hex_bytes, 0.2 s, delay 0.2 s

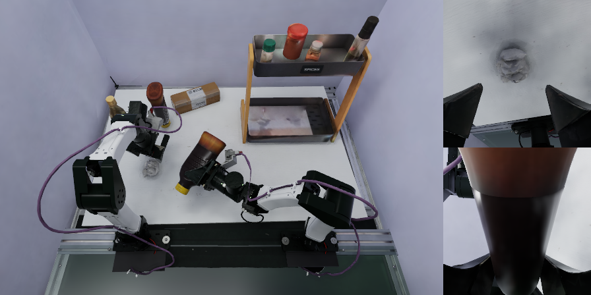R -101 795 361, -77 13 63, 34 92 22, 54. L -284 858 470, 6 97 24, 96 1 -28, 95. Camera 949, 0 86 51, 100 0 0

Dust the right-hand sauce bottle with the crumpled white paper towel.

809800802818815809DA47FB8018067FB7E37F0000
